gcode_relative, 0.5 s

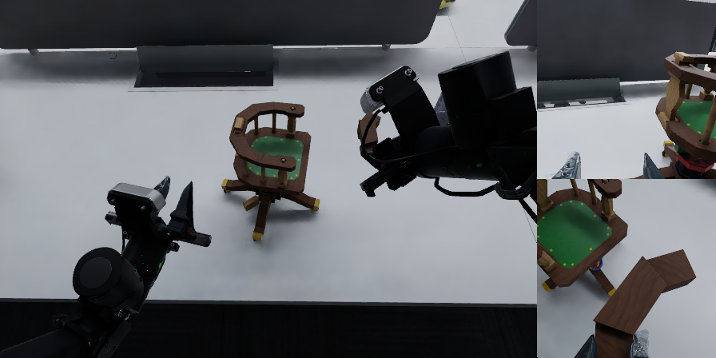R 321 -141 276, 56 38 -74, 57 -82 1, 21. L 324 161 194, 96 -29 2, -29 -95 7, 36. Camera 4 4 707, 54 2 -84, -1 -100 -3

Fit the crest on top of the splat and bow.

T1 G91 G1 X29.8 Y120.1 Z-6.6 A1.0 B-1.2 C-3.7 S0.0
T2 G91 G1 X0.0 Y0.0 Z-0.5 A0.0 B0.0 C0.0 S36.8
